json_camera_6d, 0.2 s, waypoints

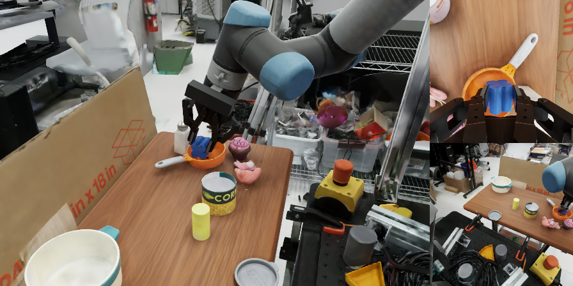R -28 -4 812, -30 76 58, -88 -45 13, 32. Camera 461, 0 -86 -50
{"arm": {"position": [-0.028, -0.004, 0.812], "rotation": [-0.361, 0.471, -0.805, -0.882, -0.454, 0.129], "gripper": 0.032}}

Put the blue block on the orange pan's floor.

{"arm": {"position": [-0.026, 0.002, 0.814], "rotation": [-0.360, 0.468, -0.807, -0.883, -0.450, 0.132], "gripper": 0.000}}
